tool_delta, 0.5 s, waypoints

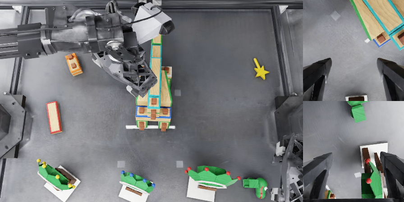R 280 640 12, -9 100 -4, -26 -7 -96, 56. L -55 588 231, 1 100 2, 75 1 -66, 56. Camera 806, 0 96 29, 100 0 0

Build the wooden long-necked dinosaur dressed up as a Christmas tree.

R514503568504493472501 L427422493501498607501
